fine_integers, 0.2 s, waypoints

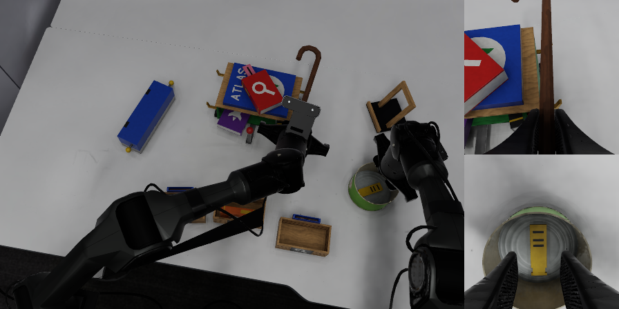R 391 -313 93, 9 -15 -99, -87 -50 -1, 30. L 451 -97 137, 74 -8 -66, -15 -99 -6, 11. Camera 30 -37 944, 38 7 -92, 19 -98 0
39106,-31289,9281,26421,-15272,2309,3001,45106,-9731,13702,28468,-2618,12837,1142

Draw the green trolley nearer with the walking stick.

39108,-31292,9281,26423,-15269,2324,2963,46313,-10341,12745,28203,-1863,13372,0
